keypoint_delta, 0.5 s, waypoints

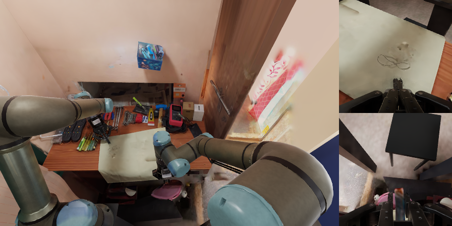R -12 903 275, 5 97 -25, -99 0 -17, 19. L -372 897 499, 41 74 -53, -79 0 -61, 0. Camera 912, 0 78 63, 100 0 0

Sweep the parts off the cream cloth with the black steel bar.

R571500504481500498519500504 L500500500500499500500499500
